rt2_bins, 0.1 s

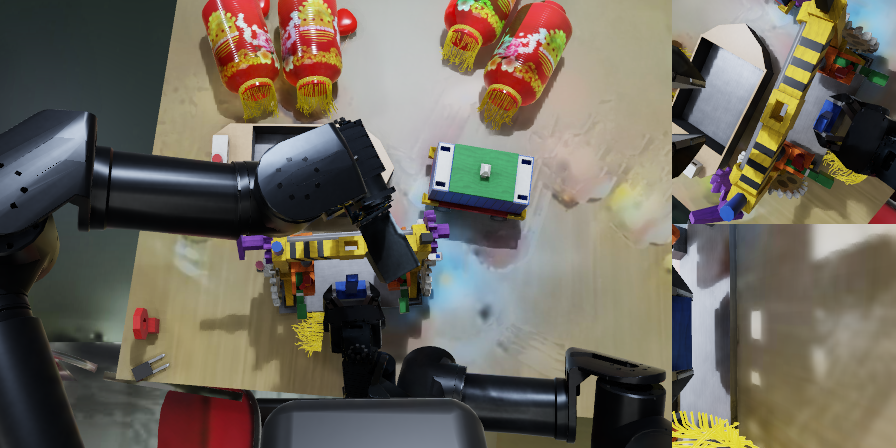R 314 -5 42, 70 5 -72, -6 100 1, 50. L 408 22 276, 11 12 -99, -48 88 5, 36. Camera 155 20 1162, 24 0 -97, 0 -100 0

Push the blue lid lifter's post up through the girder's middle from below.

0 129 128 128 128 128 128 237 128 128 128 128 128 128 164
